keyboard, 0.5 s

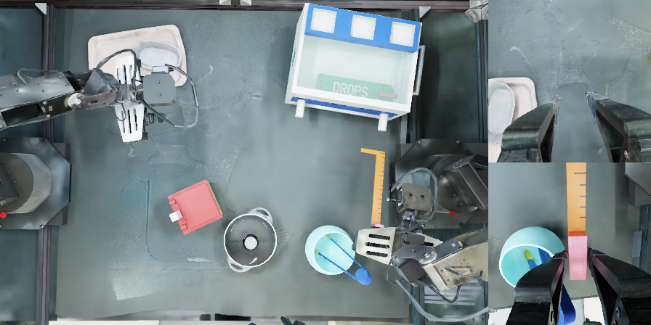R 286 732 -110, 1 100 9, 99 0 -16, 18. L -141 734 156, 50 86 7, 10 2 -100, 26. Camera 861, 3 100 6, 100 -3 0

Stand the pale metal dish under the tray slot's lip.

R> x18 L> a27 f25 w42 i10 e7 j1 x1
